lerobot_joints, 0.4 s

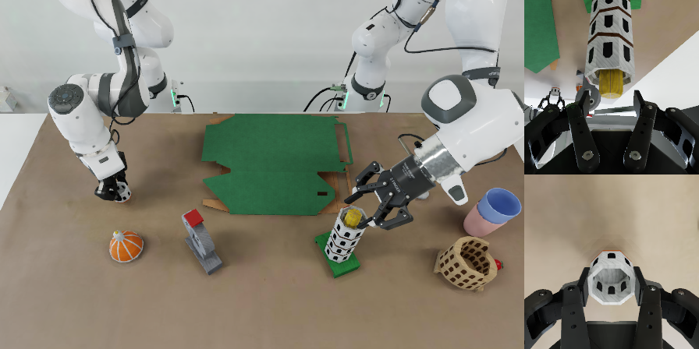R joints -12 2 12 -134 0 136 -81, 507 -399 49, -1 1 -100, 99 -14 -1, 47. L joints 32 24 -51 -98 -28 130 -101, 685 186 231, 17 -67 -72, 97 26 -1, 60. Camera 1045 -31 878, -58 3 -81, 2 100 2
{"right_j1.pos": -12.3, "right_j2.pos": 2.1, "right_j3.pos": 12.0, "right_j4.pos": -134.0, "right_j5.pos": 0.5, "right_j6.pos": 135.9, "right_j7.pos": -81.4, "right_grip.pos": 54, "left_j1.pos": 32.4, "left_j2.pos": 23.9, "left_j3.pos": -51.5, "left_j4.pos": -97.8, "left_j5.pos": -27.7, "left_j6.pos": 129.6, "left_j7.pos": -100.5, "left_grip.pos": 68}

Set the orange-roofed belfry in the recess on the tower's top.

{"right_j1.pos": -11.0, "right_j2.pos": -0.2, "right_j3.pos": 11.9, "right_j4.pos": -126.5, "right_j5.pos": 31.2, "right_j6.pos": 119.9, "right_j7.pos": -80.5, "right_grip.pos": 8, "left_j1.pos": 33.2, "left_j2.pos": 22.6, "left_j3.pos": -51.5, "left_j4.pos": -97.2, "left_j5.pos": -27.8, "left_j6.pos": 127.8, "left_j7.pos": -101.0, "left_grip.pos": 69}
